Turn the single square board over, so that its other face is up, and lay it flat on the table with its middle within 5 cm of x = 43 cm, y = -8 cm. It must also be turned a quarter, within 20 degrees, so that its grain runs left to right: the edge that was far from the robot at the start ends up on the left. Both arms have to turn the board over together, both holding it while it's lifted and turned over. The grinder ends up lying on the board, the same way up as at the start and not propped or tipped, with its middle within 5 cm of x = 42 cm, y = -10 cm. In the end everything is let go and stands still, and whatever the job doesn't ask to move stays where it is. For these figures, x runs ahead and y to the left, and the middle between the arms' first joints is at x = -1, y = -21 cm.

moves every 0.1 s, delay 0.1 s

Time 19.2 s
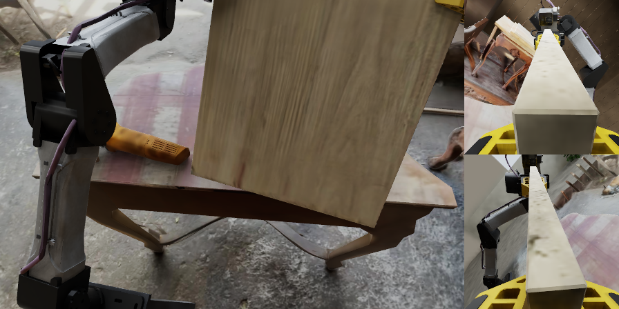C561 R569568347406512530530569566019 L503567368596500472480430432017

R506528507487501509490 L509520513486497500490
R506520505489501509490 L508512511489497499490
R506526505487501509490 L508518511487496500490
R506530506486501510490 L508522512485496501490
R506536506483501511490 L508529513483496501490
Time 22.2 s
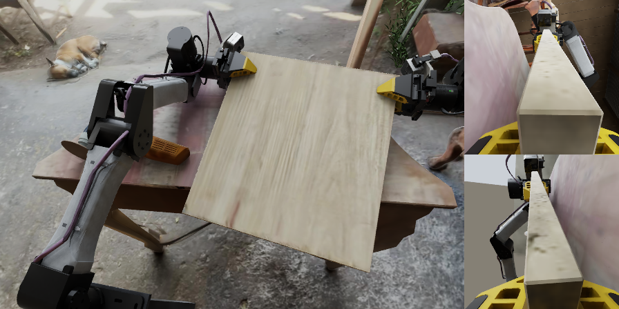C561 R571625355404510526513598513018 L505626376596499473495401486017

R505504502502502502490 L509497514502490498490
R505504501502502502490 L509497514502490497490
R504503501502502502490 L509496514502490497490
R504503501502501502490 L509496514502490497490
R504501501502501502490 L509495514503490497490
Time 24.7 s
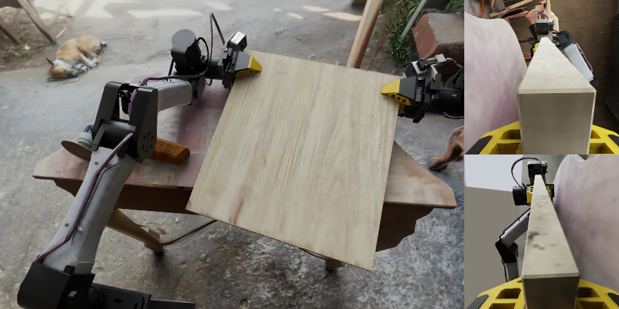C561 R574627355405505529510599513018 L508627377597498478494401485017

R498501499 L500499504
R498501499 L500499504
R498501499 L500499504
R498502499 L500499504
R498503499 L500500503
R498504499 L500501503
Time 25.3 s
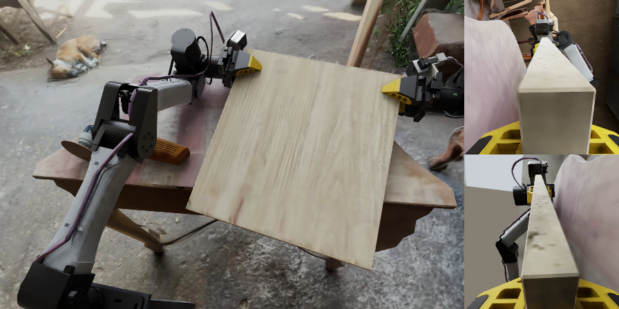C561 R574626356405505529510599514018 L508626378597497478494401484017

R498504499 L500502503
R498504499 L500502503
R498504499 L500501503
R498504499 L500502503499498500524
R499504499 L500501503499498500524
R499504499 L499503497500502501518
R503502500 L497508482502511502500
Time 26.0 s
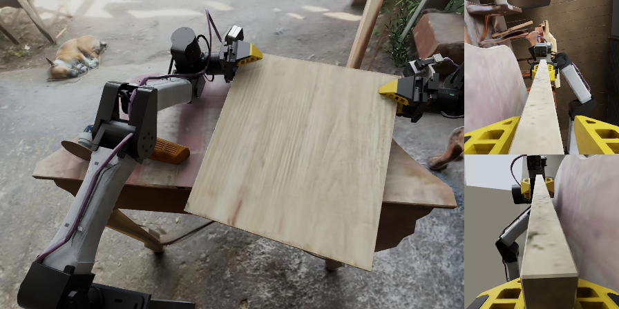C561 R572626355404505528509599513017 L509624384600495492494401486039

R508502500 L497509476503515503500
R509502500 L497507475504515503500
R509502500498501498490 L483508478511513503500
R507502500495501499490 L469507481517510503500
R512501500494503500490 L458505487522506502500
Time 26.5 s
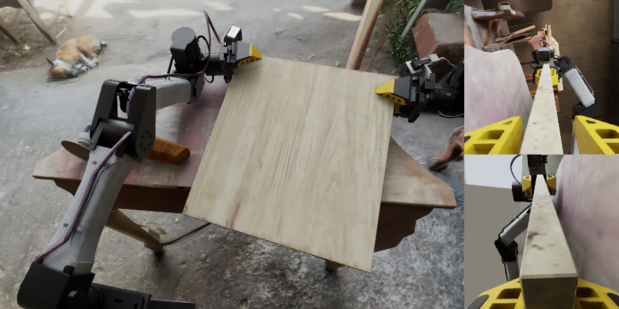C561 R571626355404506527509599512017 L508626384600497493496402483040

R518501500493504501490 L452503491526503502500
R524501500494506501490 L459498492528502502505
R530500499494508501490 L467490491529502502505
R534498499495509502490 L478481492530501503508
R534492502499509502490 L484479493529501503506
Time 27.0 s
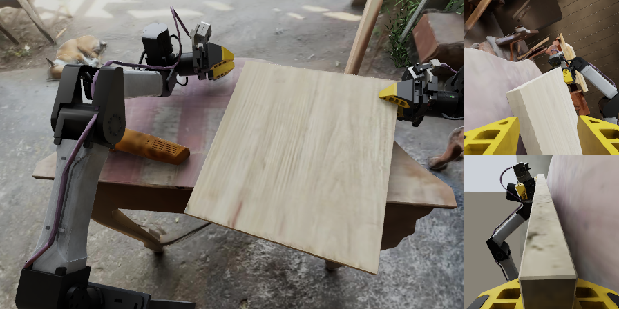C561 R574629354405509528510599502017 L490625388600503505505411456045

R533487505502509502490 L488483494526500505510
R532484507505509502490 L489487495525499506507
R532484507506509503490 L488492495522498508510
R533484507506510503490 L487494496521498510507
R534484506506510504490 L488494496520498512511
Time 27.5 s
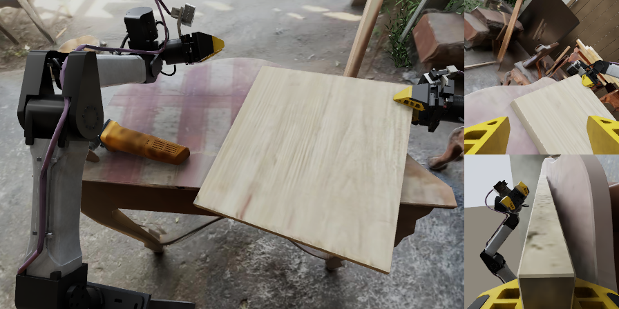C561 R582630353407512534511599494017 L484616391598510519521432430060

R535484506506510504490 L489495495520498513508
R535485506506509504490 L490498493518499515511
R535485506506509504490 L491501491517500516507
R534485505507508504490 L490505489515501518511
R534484504507508503490 L490507487513501519507
